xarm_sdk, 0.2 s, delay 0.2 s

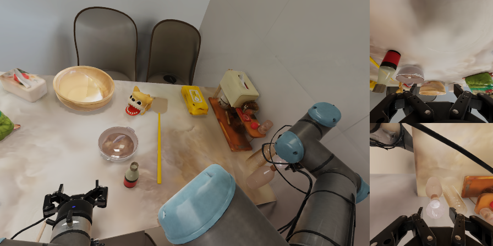R 220 -674 237, 0 -36 -93, 100 0 0, 66. L 257 59 144, 82 0 -57, 0 100 0, 87. Camera -3 1 773, 57 -40 -72, -25 -92 31
right.set_servo_cartesian([219.7, -674.5, 236.6, 179.9, 21.3, 89.8])
right.set_gripper_position(639)
left.set_servo_cartesian([256.9, 59.0, 144.0, -179.9, 55.2, -179.7])
left.set_gripper_position(849)

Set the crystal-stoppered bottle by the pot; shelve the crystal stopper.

right.set_servo_cartesian([219.7, -681.0, 216.0, 180.3, 21.2, 89.9])
right.set_gripper_position(241)
left.set_servo_cartesian([256.9, 59.0, 144.0, -179.8, 55.2, -179.6])
left.set_gripper_position(850)
